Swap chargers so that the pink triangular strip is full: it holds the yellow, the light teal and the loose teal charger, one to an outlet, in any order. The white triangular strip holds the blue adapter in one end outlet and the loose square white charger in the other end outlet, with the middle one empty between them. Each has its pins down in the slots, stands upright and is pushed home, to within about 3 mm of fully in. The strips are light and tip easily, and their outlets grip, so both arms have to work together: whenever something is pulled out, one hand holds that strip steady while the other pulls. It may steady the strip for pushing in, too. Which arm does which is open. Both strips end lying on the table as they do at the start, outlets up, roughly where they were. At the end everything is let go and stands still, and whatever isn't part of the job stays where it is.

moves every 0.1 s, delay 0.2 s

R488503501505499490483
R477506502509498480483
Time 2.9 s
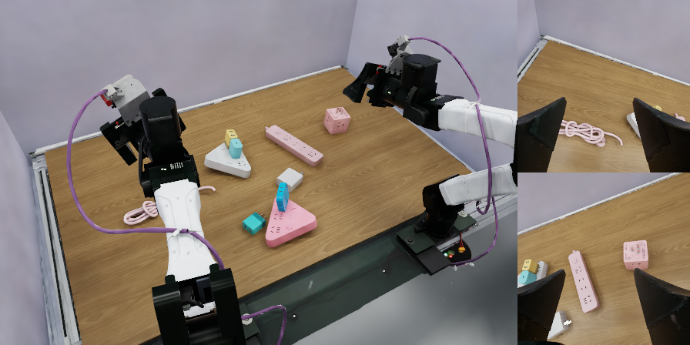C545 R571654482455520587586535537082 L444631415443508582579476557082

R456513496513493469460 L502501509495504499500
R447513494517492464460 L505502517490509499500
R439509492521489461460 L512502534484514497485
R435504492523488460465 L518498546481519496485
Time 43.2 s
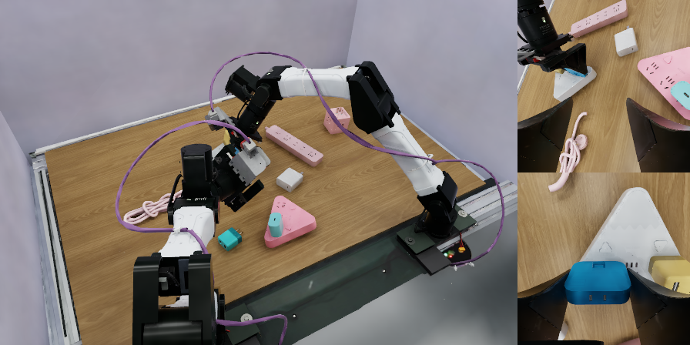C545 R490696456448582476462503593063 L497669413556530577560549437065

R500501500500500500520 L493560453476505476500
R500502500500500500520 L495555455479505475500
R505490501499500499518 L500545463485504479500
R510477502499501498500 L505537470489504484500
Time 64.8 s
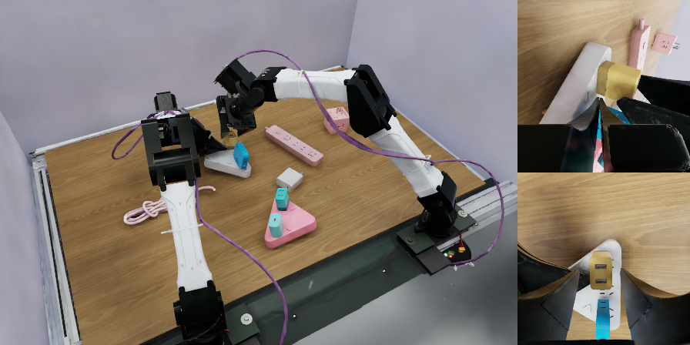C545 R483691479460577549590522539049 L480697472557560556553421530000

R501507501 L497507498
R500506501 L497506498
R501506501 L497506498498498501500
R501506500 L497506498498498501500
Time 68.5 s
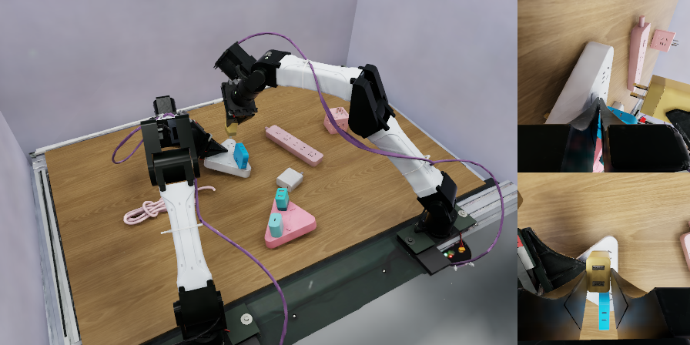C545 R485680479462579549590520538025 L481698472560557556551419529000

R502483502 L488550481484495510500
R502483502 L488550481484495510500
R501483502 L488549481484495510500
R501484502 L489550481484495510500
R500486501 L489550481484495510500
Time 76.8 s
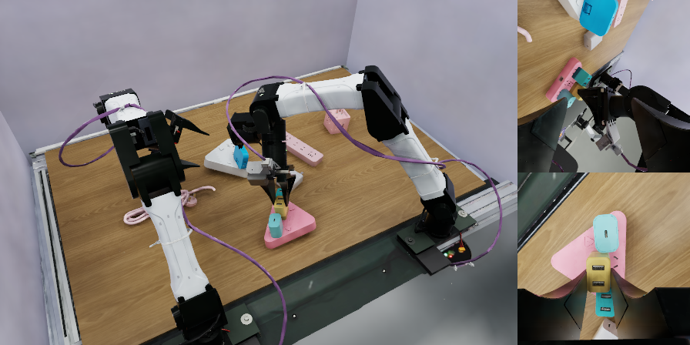C545 R519688407504574433405524521025 L470668438571557541534421551078

R494499502501500503490
R495499502
R497500501
hold
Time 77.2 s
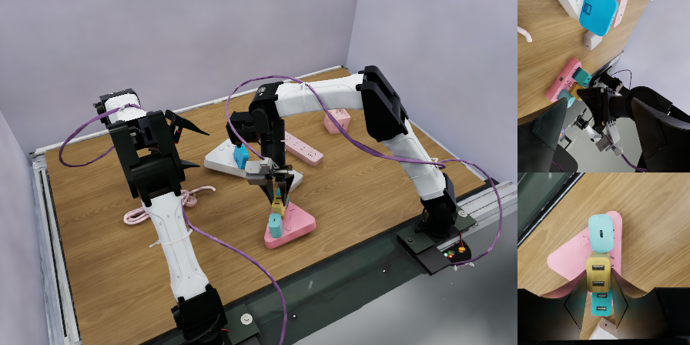C545 R518688407503575434405522521025 L470668438571557541533421551078

hold
hold
hold
R502505500500500498490
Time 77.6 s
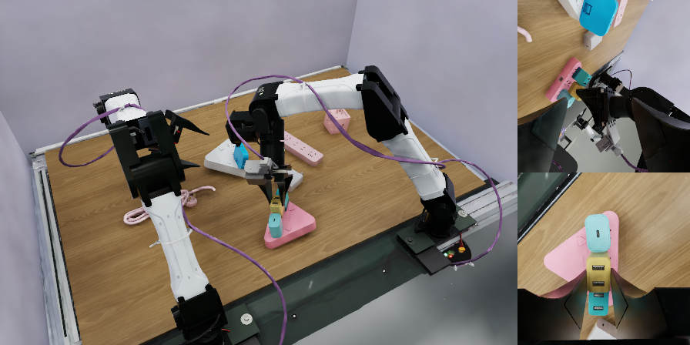C545 R517689408502575434404521521025 L470668438571557541533421551078

R502509500499500497490
R503513499499500495490
R503516499499499495490
R502511499499499497490
R502505500
R503505500501500500490
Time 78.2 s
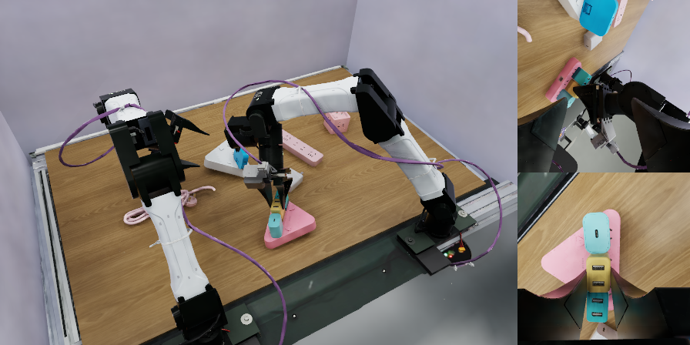C545 R517692407504574433405524521025 L470668438571557541533421551078

R503505500501500501490
R505508501502499501490
R506510502503499502490
R510517505505498498490
R513524507506497495490
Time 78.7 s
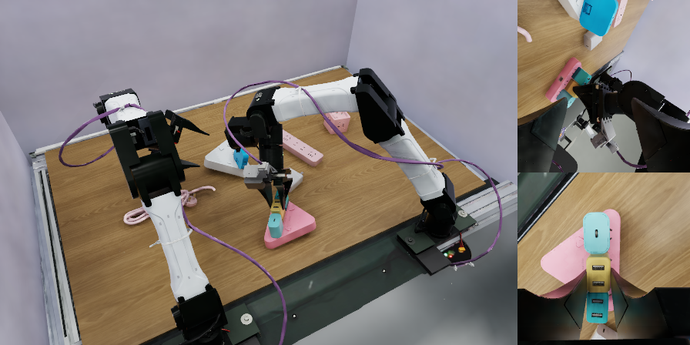C545 R518692407504574433405523521025 L470668438571557541533421551078

R516528510508497492490
R520535512509496490490
R520534512509496490490
R519533511509496489490
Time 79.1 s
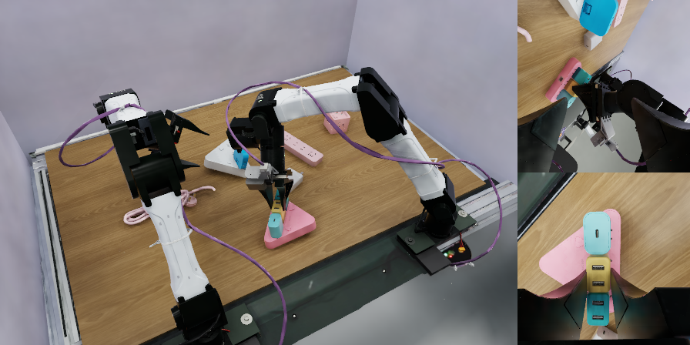C545 R518693407503574433405522521025 L470668438571557541533421551078

R519533511508496489490
R519533511508496489490
R519533511509496489490
R519533511509496489490
R519533511509496489490
R519533512508496489490
R509517506504498495490 L496504505511502510500
R500501500501500500490 L493507511522505519500
R500501500501500500529 L489507515533507530500
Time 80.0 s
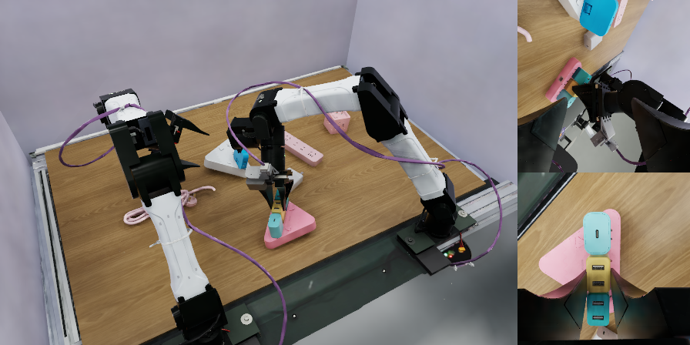C545 R518693407502574433405522521025 L470669438571557541533421551078

R501502501501500500529 L486497520543509537500
R502490505503501498525 L483489524550509542500
R505476507504502496500 L480487527553509544500
R506465518508505495500 L480490526552509544500
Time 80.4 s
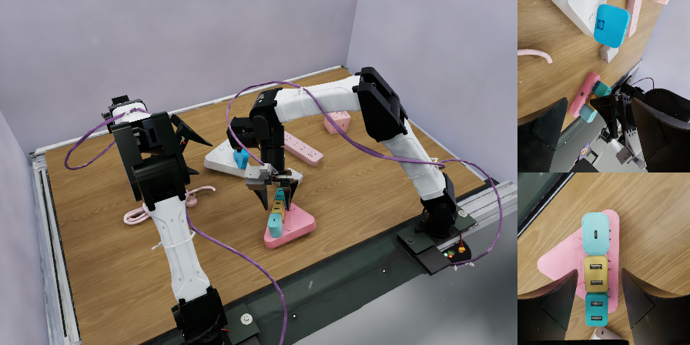C545 R517693407502574433405521521052 L470675438562561549551421533078

R509460528513507495500 L481491526550508544500
R517469549522514494517 L483491523545507539500
R522477568529520495517 L485488521540506534500
R526488582535525497521 L486485519530504524500
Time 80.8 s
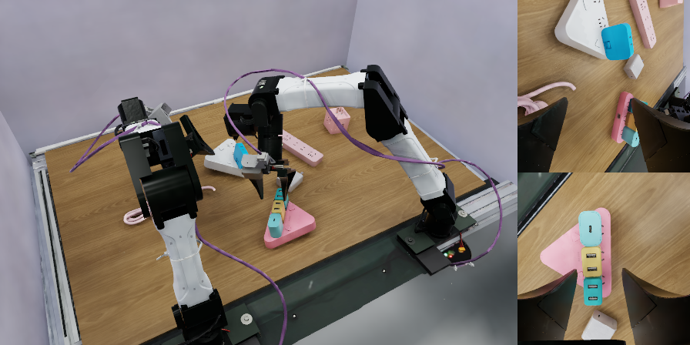C545 R515685411498578437405518525055 L469678439547557568578437499078

R526498589538528499510 L487486515520502516500
R526518582536526499507 L489483513514501511500
R523532575533524499500 L491484510511500508500
R519537557525519498500 L493485508509500507500
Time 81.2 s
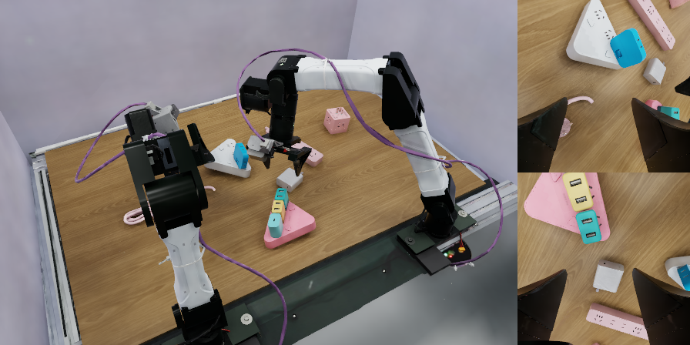C545 R522683431490592461413511548079 L468680440541550576587453484078

R515534543520514498500 L493486507508500506500
R507519527514508500500 L493485507508500506500
R504509514509504500500 L493485507508500506500
R502500509506503500500 L494486506507499505500
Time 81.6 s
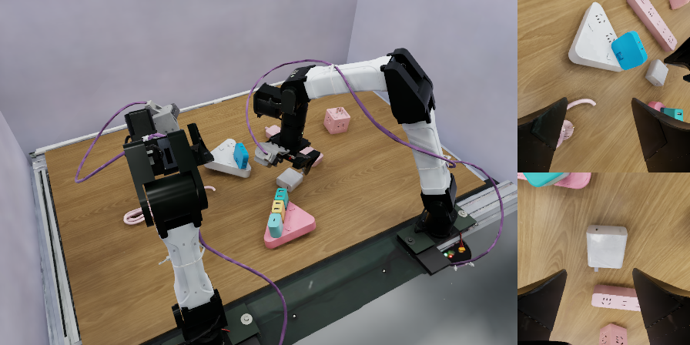C545 R529696445491598480422505562079 L468680441541548577588455482078

R503497507505503500500 L495489504505499504500
R505497506505503499500 L497495502502499502500
R505497506505503499500
R506497506505503499500 L500503500
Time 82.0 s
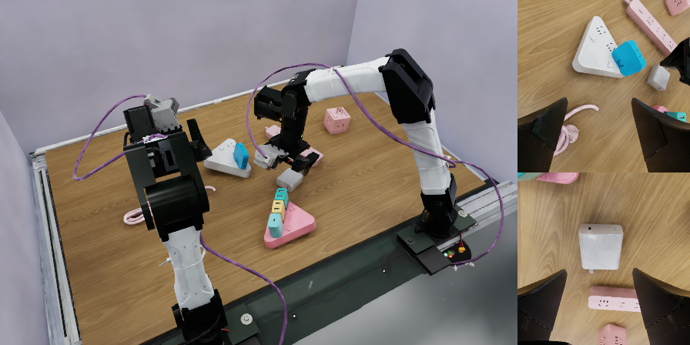C545 R528697446489598483422502562079 L466676443538545581590461479078

R506497505504503499500 L500503499
R506497504504502499500 L501503499
R503495503503502500500 L501503499
R501495503 L501503499
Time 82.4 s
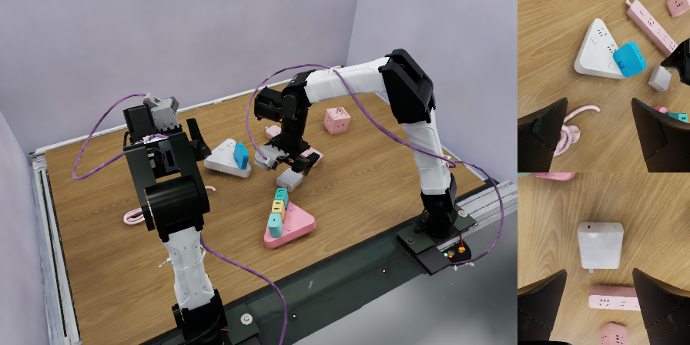C545 R529698447490598485423502563079 L466675443538545581590462480078

R500497502 L500503499
L500503499
L501503499
L501502500
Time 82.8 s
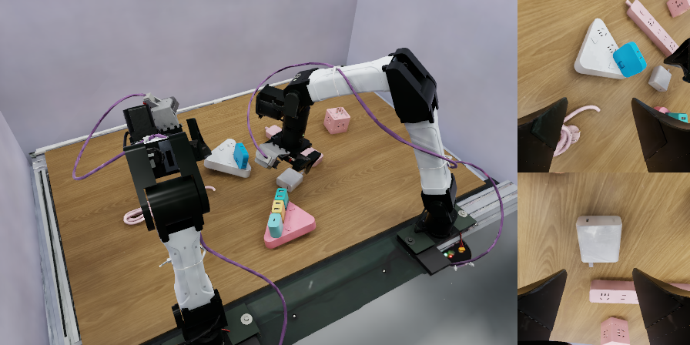C545 R530697448489599488424500565079 L466675443537545581590462480078

L501502499
L500502499
hold
hold
hold
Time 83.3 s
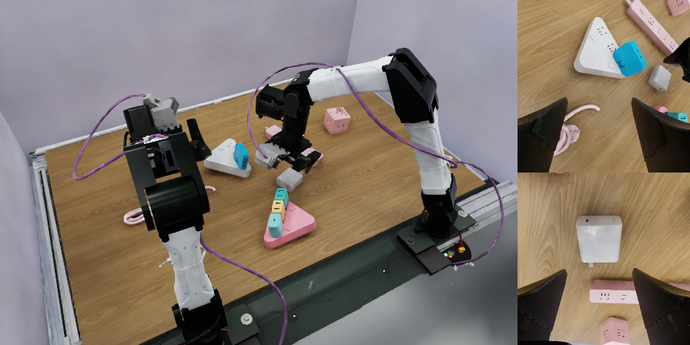C545 R530697448490599488424500565079 L466676443538545581590461480078

hold
R499508500
R497515500
R497522500
R496527500
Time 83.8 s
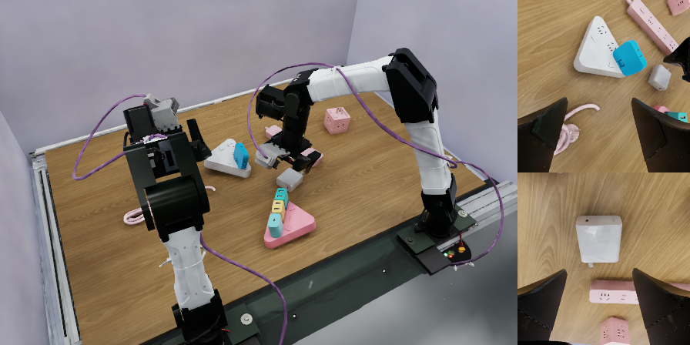C545 R530697448489599488424500565079 L466676442538546581590461480078

R497530500
R498532499
R499527499
R499521499
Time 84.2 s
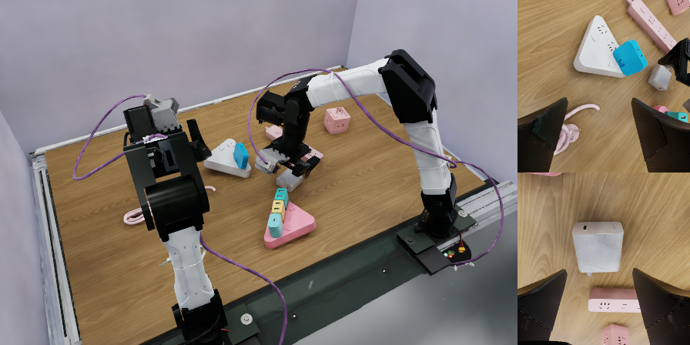C545 R530702448489599488424499565079 L466676442538546580590461480078

R498512499
R498507500
R499506499
R500506499
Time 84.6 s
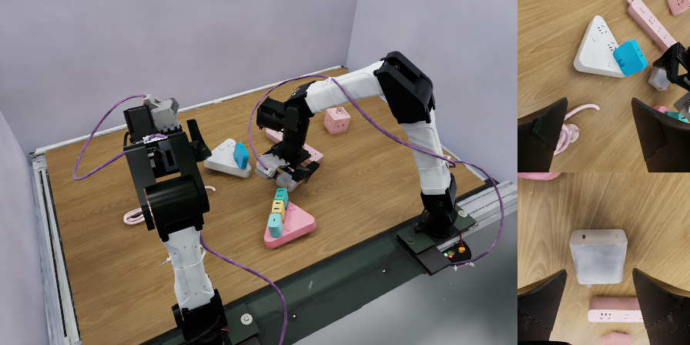C545 R530706448488599488424499565079 L466676442538546580590461480078

R499506499
R499506499
R500506499
R499506499
R499505499
R499504499
R498501499
R497498500
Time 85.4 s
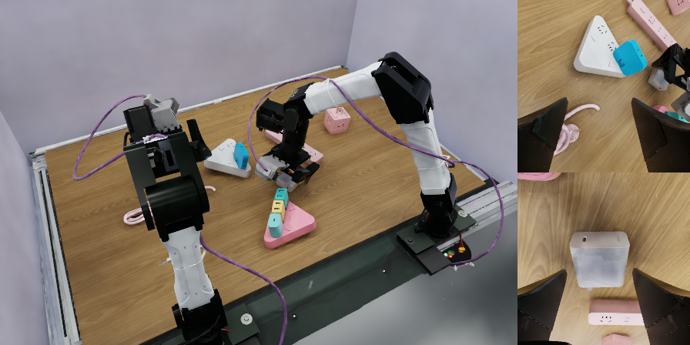C545 R530707447490599488424500565079 L466676442538546580590461480078

R497497500
R497497500
R498497500
R498498500
R499499500
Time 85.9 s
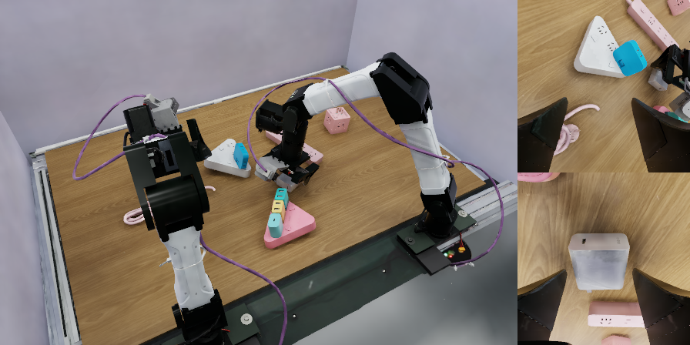C545 R530708447490599487424500565079 L466676443538546581590461480078

R499499499
hold
hold
R500499500500500500461
R500500500500500500461
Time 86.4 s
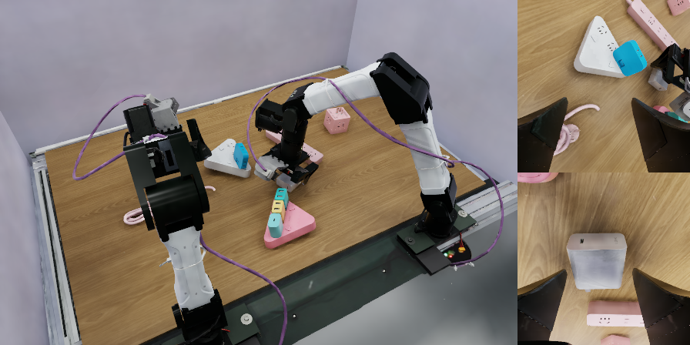C545 R529707448489599488424500565079 L466676443538546581590461480078

R500500500500500500472
R500500500500500500489
R500500500500500500488
R501500500500500500488
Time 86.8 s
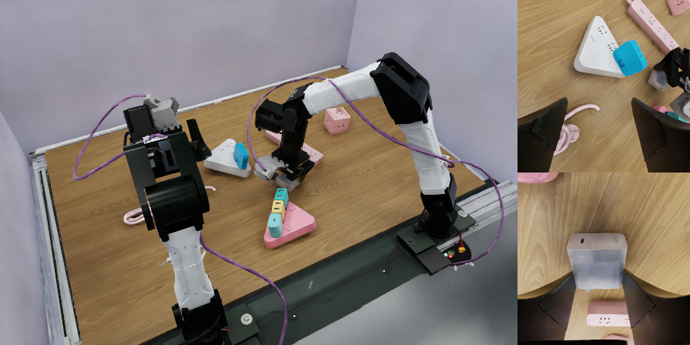C545 R529707448489599487424500565052 L466676443538546581590461480078

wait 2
R500486497498499501490
R500473494497498501490
R490458490492496507490 L509488497512503507500
R479446486489495514490 L518475494523506514500
R461435479483490526490 L532464481534510521500
R449429472479487536490 L542450474543512527500
R443422469476483543490 L545443469549512530500
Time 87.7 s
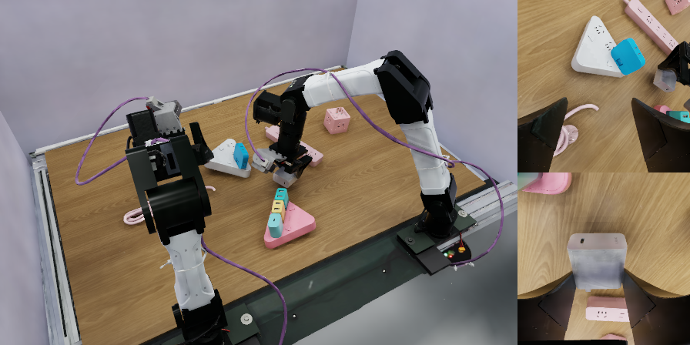C545 R525699445484597480422501563052 L469676440538542582591465475078

R443417466476480546490 L546443467551512530500
R451419470479481543490 L542452469547510528500
R460423473483483539490 L539458472544508525500
R475443479488488528490 L529474483533504519500
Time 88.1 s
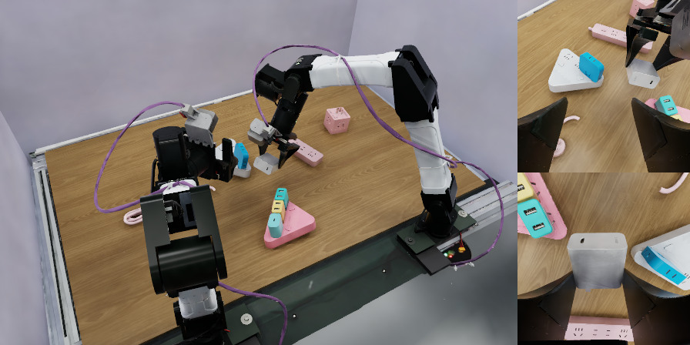C545 R511682438458580457418486555052 L486664428546516587588501453078

R485461485492492518490 L522489492523502514500
R491473492496495512490 L509494500514499508500
R493478496498497510490 L502497502508497504500
R495481497499498508490 L497498502505496502500
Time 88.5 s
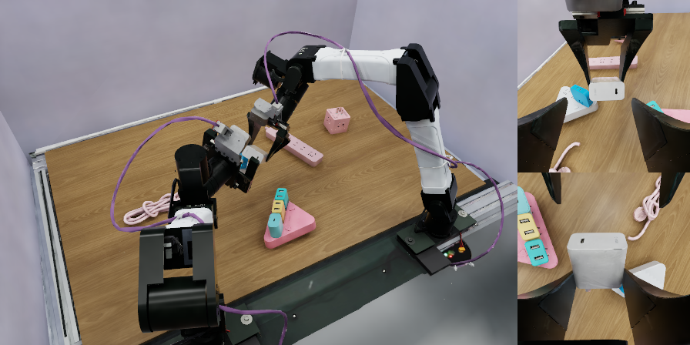C545 R505671433448564443417476550052 L499657421555499583580529447078

R496483498500498507490 L496500501503496502500
R496484499500498507490 L496503500502496502500
R496484499500498507490 L496504500502496502500
R497484499500499507490 L496504500502496501500
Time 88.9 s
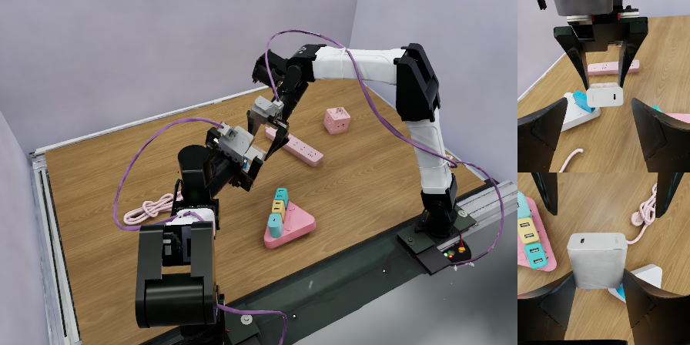C545 R504670433447562442417475549052 L500656422555496583579532449078

R497486500501499506490 L496504500501497501500
R498488501501500505490 L496504499501497501500
R498494501 L497502500
R499501501 L498501500
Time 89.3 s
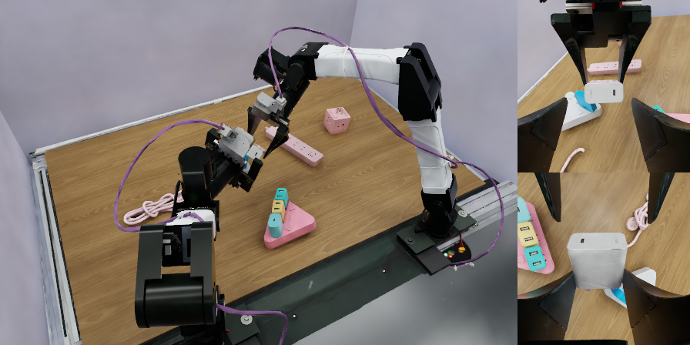C545 R503667432445559441417471548052 L499656422554496584580533450078

R500505501
R500506501
R501506500
R501506500
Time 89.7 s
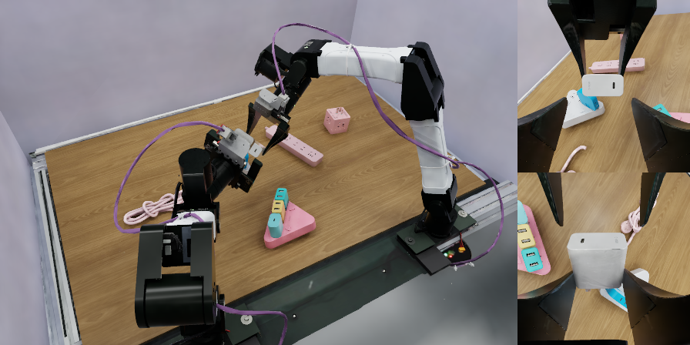C545 R503665432443558442418469548052 L498657422552496585581534452078

R501506500
R501506500
R501506500
R502506500
R501506500
R501505500
R501505500
R501505500
R501505500
R501505500
R501504500
R501504500
R500502500
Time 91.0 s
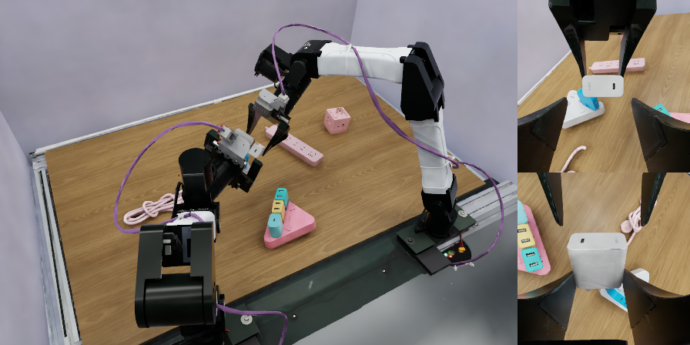C545 R503665432443558442418469548052 L498657422552496585581534452078

hold
hold
hold
hold
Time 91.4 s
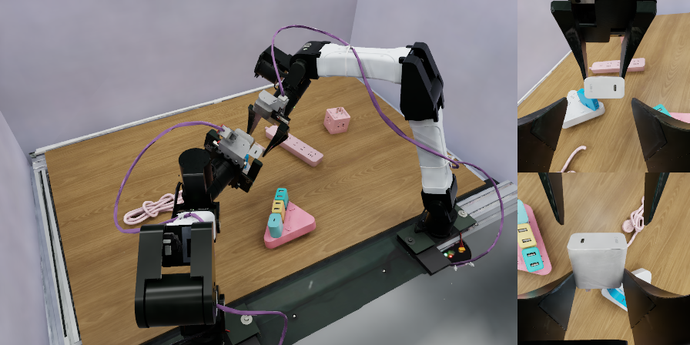C545 R503666432444558441418470548052 L498657422552496585581534452078

hold
L503499503501500499500
L505498507502499499500
L508500513
L508503518
L507503520
L505498521503498499500
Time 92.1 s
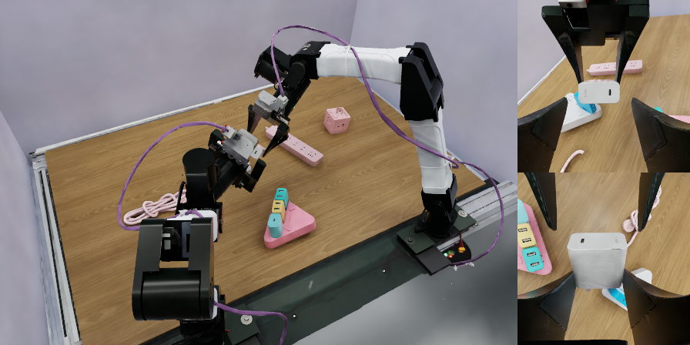C545 R503666432444559441418470548052 L501658423554496584580534451078

L503491519504498499500
L501490516504498499500
L500490510504499499500
L499493506503499500500
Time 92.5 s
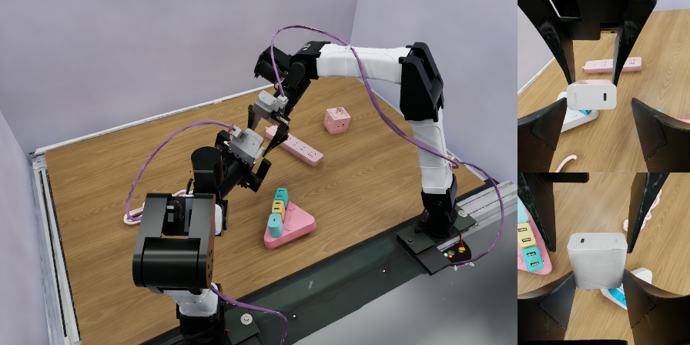C545 R503666432444559442418470549052 L504662427553498585580533450078

L499494504
L499495504
L499495504
L499495504
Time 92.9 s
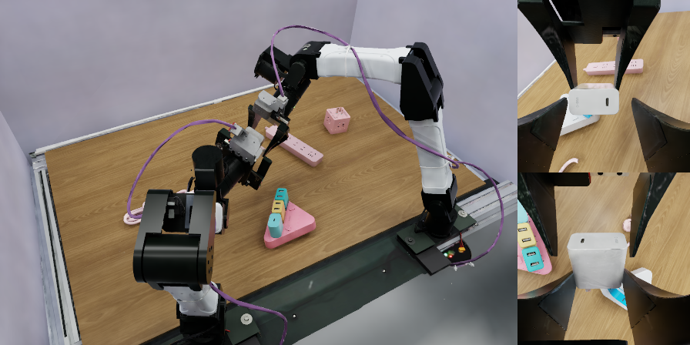C545 R503666432444559442418470549052 L504661428553497585581533451078

L499495504
L499495504
L499495504
L499496503
L500496503
L500497502
hold
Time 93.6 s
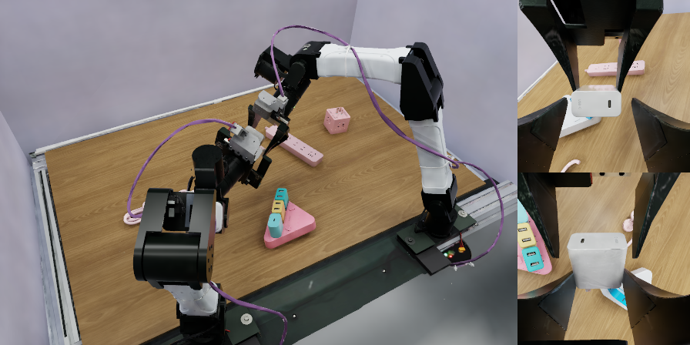C545 R503666432444559442418470549052 L504660428553496585581534452078

hold
hold
hold
L500501499499501500461
L500501499499501500461
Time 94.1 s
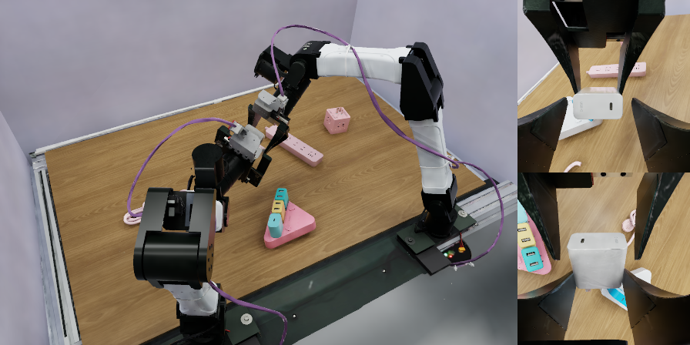C545 R503666432444559442418470548052 L503660429552495585581534452078

L500501500499501500472
L500501500499500500488
L500501500499500500488
L500501500499500500488
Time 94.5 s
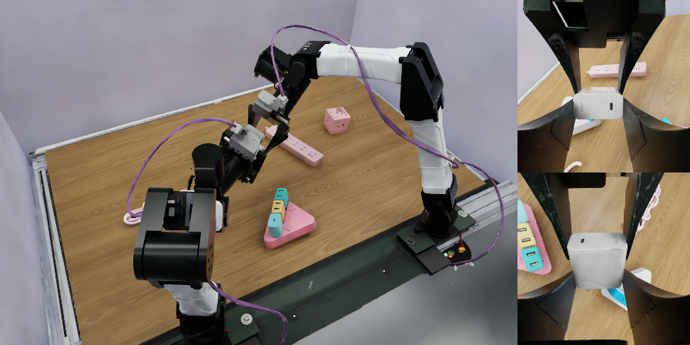C545 R503666432444559442418470549052 L503660429552495585581534452052

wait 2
R500500500500499500525
R500500500500499500525
R500501500500499500522
R501504499 L500497499
R502505499 L500496500
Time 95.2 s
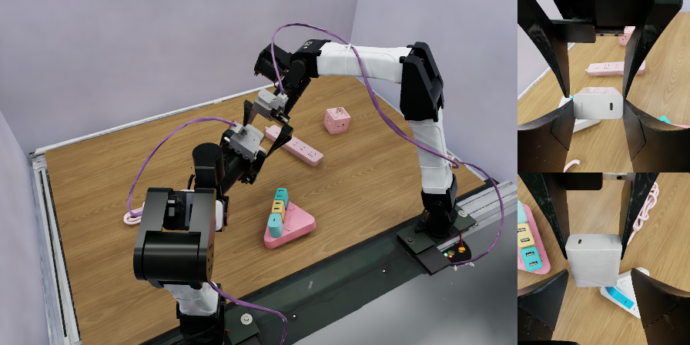C545 R503665433443559442418469549076 L503661429552497585581533451052

R502505499 L499495500
R501505499 L500495500
R510495503501500498500 L500495500
R518485507502501497500 L500496500
